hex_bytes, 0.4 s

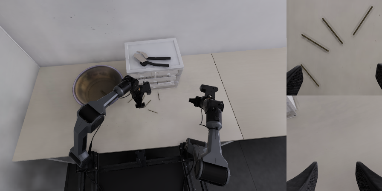R 313 791 365, 14 86 49, 97 -2 -25, 50. L -37 883 425, 17 98 4, 22 0 -97, 95. Camera 988, -2 89 46, 100 2 0

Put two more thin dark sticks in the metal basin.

8008008008008008007E293E8779E881B77973E09E
